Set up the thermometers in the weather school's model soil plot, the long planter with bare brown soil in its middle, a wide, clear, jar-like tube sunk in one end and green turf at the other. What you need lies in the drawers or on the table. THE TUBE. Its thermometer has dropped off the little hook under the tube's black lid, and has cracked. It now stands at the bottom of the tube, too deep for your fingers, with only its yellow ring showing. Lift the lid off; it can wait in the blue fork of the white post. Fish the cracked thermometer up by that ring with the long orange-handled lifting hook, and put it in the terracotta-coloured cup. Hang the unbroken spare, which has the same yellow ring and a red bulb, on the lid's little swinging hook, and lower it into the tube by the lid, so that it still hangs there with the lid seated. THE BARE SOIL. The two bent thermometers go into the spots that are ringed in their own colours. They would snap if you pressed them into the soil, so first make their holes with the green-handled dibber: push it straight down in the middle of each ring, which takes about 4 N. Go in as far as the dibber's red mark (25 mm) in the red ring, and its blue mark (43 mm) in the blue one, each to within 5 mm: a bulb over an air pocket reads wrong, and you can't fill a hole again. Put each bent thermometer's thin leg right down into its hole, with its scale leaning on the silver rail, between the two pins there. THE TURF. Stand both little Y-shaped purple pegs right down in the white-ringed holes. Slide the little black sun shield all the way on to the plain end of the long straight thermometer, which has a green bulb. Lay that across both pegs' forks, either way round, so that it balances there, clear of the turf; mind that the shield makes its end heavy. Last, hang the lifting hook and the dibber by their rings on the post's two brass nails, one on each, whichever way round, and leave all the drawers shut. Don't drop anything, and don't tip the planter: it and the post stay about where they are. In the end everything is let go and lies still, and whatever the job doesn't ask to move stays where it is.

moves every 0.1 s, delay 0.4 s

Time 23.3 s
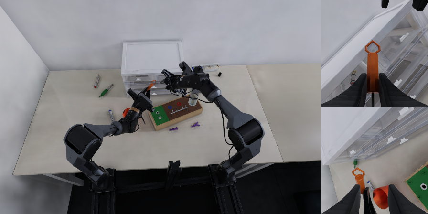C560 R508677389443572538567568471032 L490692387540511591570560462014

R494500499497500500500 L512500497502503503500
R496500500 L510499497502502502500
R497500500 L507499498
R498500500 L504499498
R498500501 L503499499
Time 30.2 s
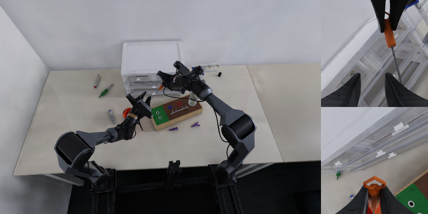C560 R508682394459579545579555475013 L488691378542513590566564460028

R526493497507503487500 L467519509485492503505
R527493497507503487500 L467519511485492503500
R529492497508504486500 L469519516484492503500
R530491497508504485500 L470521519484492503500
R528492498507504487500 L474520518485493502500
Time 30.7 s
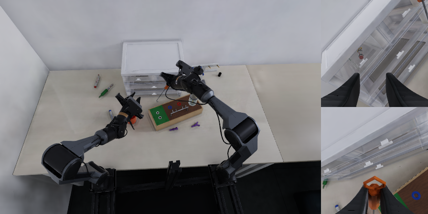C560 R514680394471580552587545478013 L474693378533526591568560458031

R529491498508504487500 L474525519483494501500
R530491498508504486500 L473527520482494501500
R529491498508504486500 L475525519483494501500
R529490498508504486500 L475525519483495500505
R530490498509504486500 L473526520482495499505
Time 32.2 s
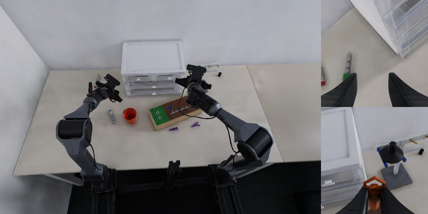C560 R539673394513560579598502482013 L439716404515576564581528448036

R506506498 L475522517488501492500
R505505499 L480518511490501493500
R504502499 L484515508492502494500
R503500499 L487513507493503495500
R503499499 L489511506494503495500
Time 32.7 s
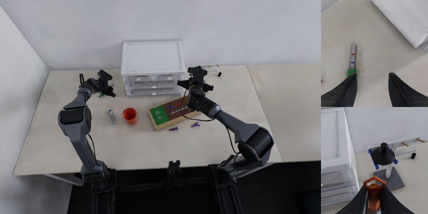C560 R542675394517557580598498480013 L429724413520583552583514446036

R503499499 L490510504494502495500
R504499500 L492508502495501495500
R504499500 L493506501496501496500
R504499499 L495506500496501496500
R503499499 L495505500496502497500
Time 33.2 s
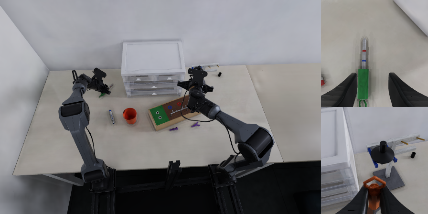C560 R543676393518557581598498480013 L422729419526585545583504444036

R503499499 L495505500496502497500
R504499500 L495505500496501497500
R504499500 L496504497497501497500
R504499499 L498503495497501498500
R503499499 L499501494498501498500
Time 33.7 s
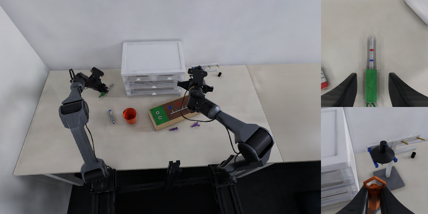C560 R543676393518557581598498480013 L419732421529586543583500444036

R504499499 L500500495
R504499499 L500500495
R504499500 L500500495498501498500
R504499500 L500500495498500498500
R504499499 L500500495
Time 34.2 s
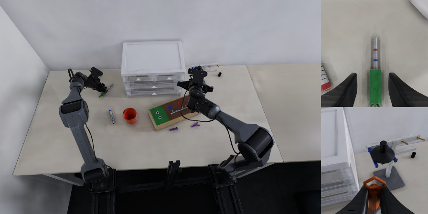C560 R543676393518557581598498480013 L417733422530586542582499443036

R503499499 L500500495498500498500
R503499499 L501500494497501498500
R504499500 L501501494497501498500
R504499500 L500501495498500498500
R504499499 L500501494
R504499499 L500501494
R504499499 L501501493497500498500
R507500499502501499500 L501502493497501498500
R511501499503502498500 L501502493497501498500
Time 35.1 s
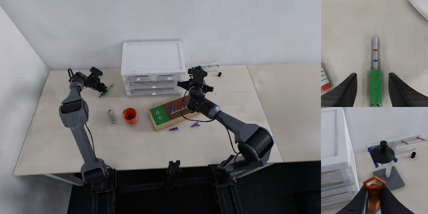C560 R543676393518557581598498480013 L417732422530586542582499443036

R509508499503502498500 L500501494497501498500
R508514499503502499500 L500501494497500498500
R505520500 L500501494
R502524501 L500501494
R501518502 L500501494
R500517502 L500501494
R500516501 L500501494
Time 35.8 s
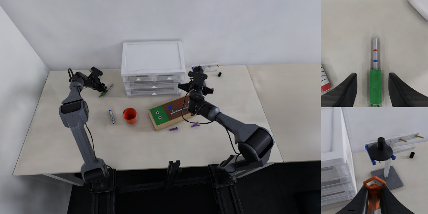C560 R544680393518555582598497480013 L417732422531586542582499443036

R500513500 L499501495
R500512500 L499500497
R501511500
R501511500
R501508500
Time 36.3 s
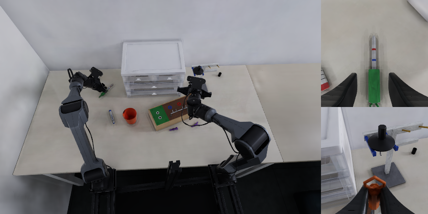C560 R544688393519554582598497479013 L418733422531586541582497443036

R501507500
R501507500
R501509500
R501509500
R501506500
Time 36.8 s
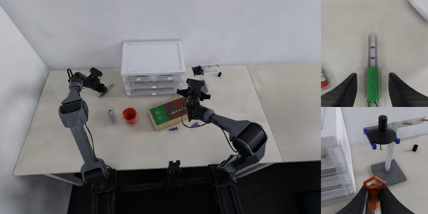C560 R544692393519554582598497479013 L417733421532586540582496443036

R501503500
hold
hold
R505501499
R509501498
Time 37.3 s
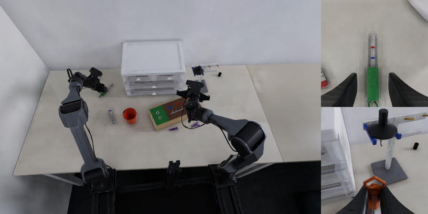C560 R544694393519554582598497479013 L417732421532586540582496443036

R512500497
R515497497
R513494498
R510494499
R507495500
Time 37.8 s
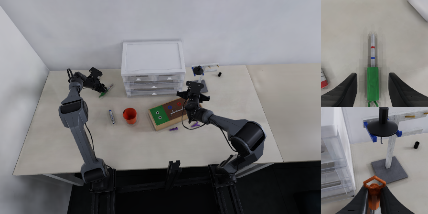C560 R544696393518555582598497480013 L417732421532586540582496443036

R507495500
R507491500
R507487500
R506482500
R506479500
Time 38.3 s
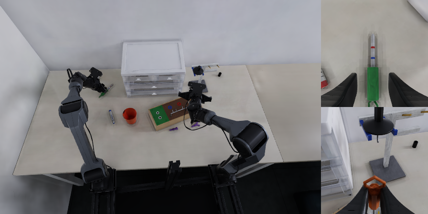C560 R546696392518555582598497480013 L417732421532586540582496443036

R505474500
R505471500501503500500
R505468500502503500500
R505467499502503500500
R506469499501503500500
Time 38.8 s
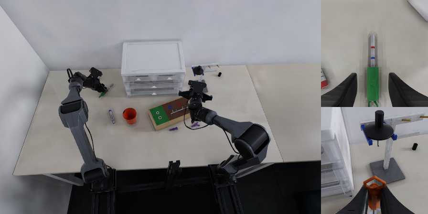C560 R546693392517555582598497481013 L417732421532586540582496443036

R506470498
R506467498
R506464497
R506461497
R507460496
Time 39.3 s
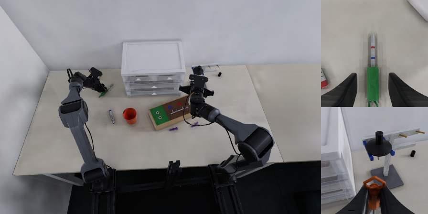C560 R545683393518554582598498481013 L417732421532586540582496443036

R507460496
R507460496
R506460496
R506460495
R506472495
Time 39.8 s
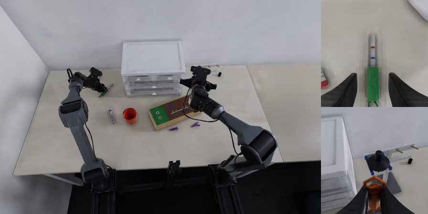C560 R545669393518554582598498480013 L417732421532586540582496443036

R506485496
R505494496
R505496497
R505495497
R505495497
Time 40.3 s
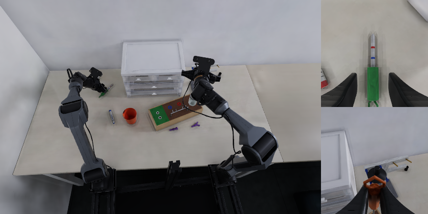C560 R545656393519553582598497480013 L417732421532586540582496443036

R505495497
R505495497
R505495497
R505495497
R505495497
R505495497
R504495498
R503496499
R502498499
R502499500
R502499500
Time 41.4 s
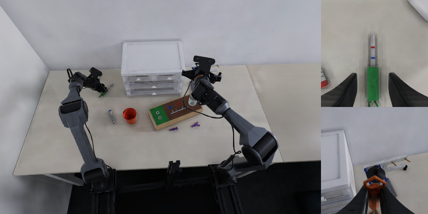C560 R546656393519554582598497479013 L417732421532586540582496443036

hold
R502499500
R502499500
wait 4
R487502498500497500500
R474503495500493500500
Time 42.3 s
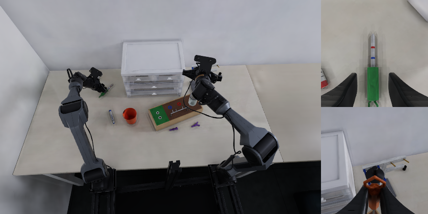C560 R546655393520554582598497479013 L417732421532586540582496443036

R463504493500490500500
R458505493500489500500
R457506494500489500500
R456507495500489499500
R455507496501489499500
R455506496501489499500
R455505495501489500500
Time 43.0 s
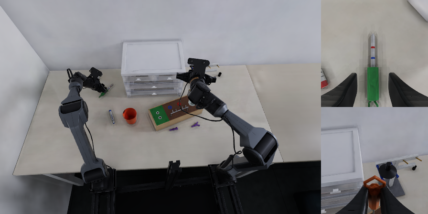C560 R537655389512554583599497488013 L417732421532586540582496443036

R454505495501488500500
R453505495501488500500
R453506495501488500500
R454506494501488499500
R454506494501487499500
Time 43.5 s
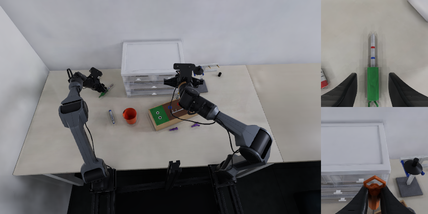C560 R521657385500555584600497501013 L417732421532586540582496443036

R453506493501487499500
R453506493501487499500
R452507492501487500500
R452507492501487500500
R452507491500487500500
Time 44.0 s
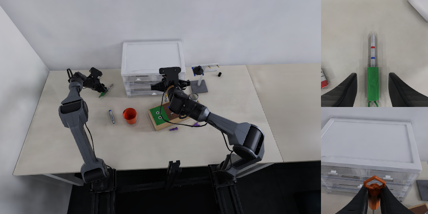C560 R506658382488554583599497516013 L417732421532586540582496443036

R453507491500487500500
R453508490500487500500
R453508490500487500500
R452508490500487499500
R452508489500487499500
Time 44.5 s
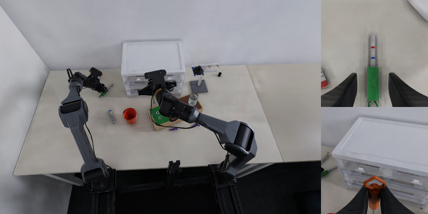C560 R490660379476553581595497530013 L417732421532586540582496443036

R465507491500491500500
R469506492500491500500
R470505492500492500500
R469505493500491500500
R476505494500493500500
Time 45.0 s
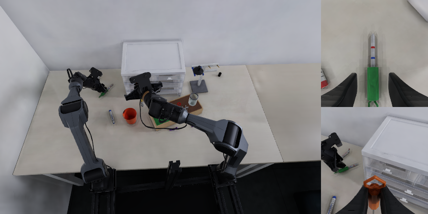C560 R474662375465554577590497544013 L417732421532586540582496443036

R478506493500494500500
R480505493500494500500
R480504493500494501500
R481504494500494501500
R482504494500495501500
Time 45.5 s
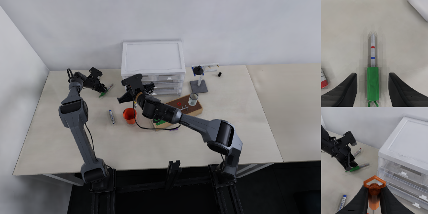C560 R466663373459554574586496550013 L417732421532586540582496443036

R482504494500495500500
R482505494500495500500
R484505494500495500500
R487505495500496500500
R490504496500497501500
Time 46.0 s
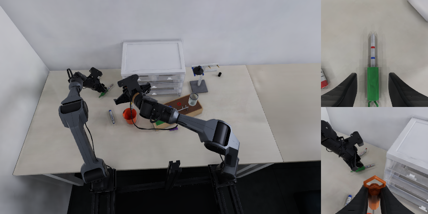C560 R462663372456554572584497554013 L417732421532586540582496443036

R491503496
R491503496
R492503496
R492503496
R492503496
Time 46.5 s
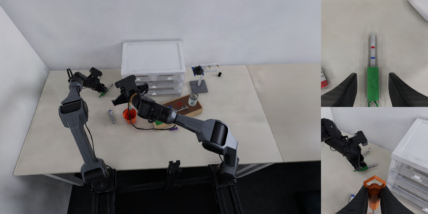C560 R460664372455554571583496556013 L417732421532586540582496443036

R492503496
R492503496
R493503496
R495503498
R498502499
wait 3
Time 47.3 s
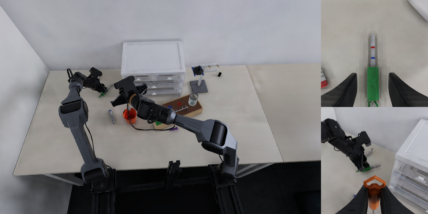C560 R458664371453554570582497557013 L417732421532586540582496443036

R499512500
R498524500
R498534500
R498536500
R498535499
R498535499
R498535499
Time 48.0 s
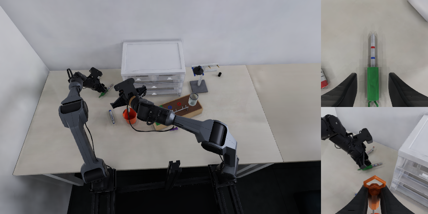C560 R457669370453554570582498557013 L417732421532586540582496443036

R499534500501499500500
R499528500
R500522500
R501516501
R503514502
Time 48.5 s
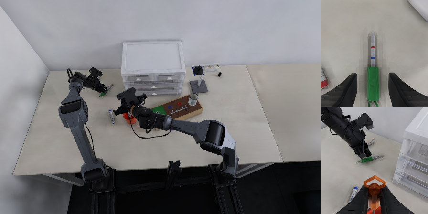C560 R457683370452554570582498557013 L417732421532586540582496443036

R505512504
R508511505
R509509507
R511508509
R510505509
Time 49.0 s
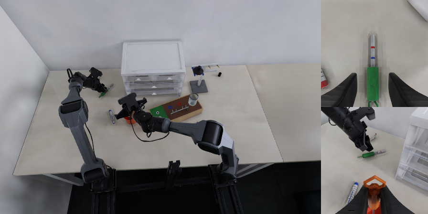C560 R457691369451553569581499558013 L417732421532586540582496443036

R510505508
R511504507
R511503507
R509501506
R507497505
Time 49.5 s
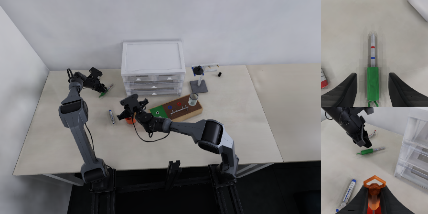C560 R458695370451554568581499559013 L417732421532586540582496443036

R506496505
R506496504
R506496504
R506496504
R506496504
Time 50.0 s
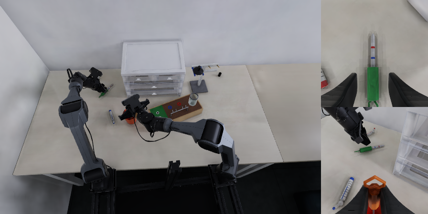C560 R459697371450554568580499560013 L417732421532586540582496443036

R506496504
R505496504
R504498503
R503499502
R502500502
R502499502
R502499501
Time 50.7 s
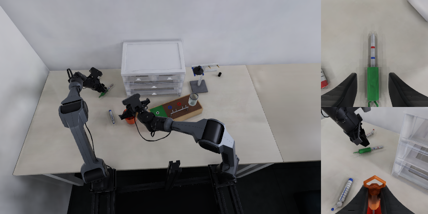C560 R460696372450554568580499559014 L417732421532586540582496443036

R502500501
R502499502
R502500502
R502499501
R502500501
R502500501
R497500499
R493500496
R491495494
R490493493
R493487495
R496481497
R499477499
R500472499
R501469498
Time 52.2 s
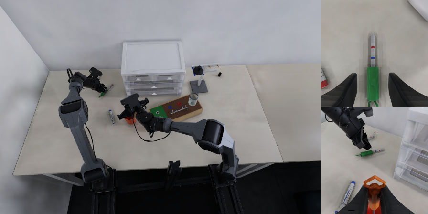C560 R458693370450553569581499559014 L417732421532586540582496443036

R501468498
R501479498
R500490498
R500497498
R499499498
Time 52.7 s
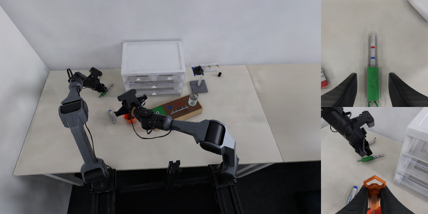C560 R457683370451553569581498559014 L417732421532586540582496443036

R499499498
R499498498
R499499498
R499499498
R499498498
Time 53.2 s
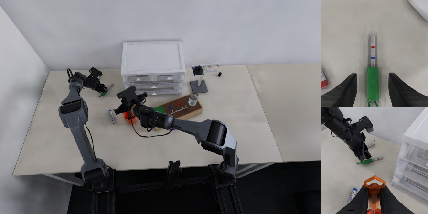C560 R458680370452553570581497558014 L417732421532586540582496443036

R499498498
R499499498
R498499498
R499498498
R513496499500500499500
R528493500501499499500
R539492502502498499500
R529494503
R528493503
R531493502502498500500
R538492502503498500500
R528493502
R528493502503499500500
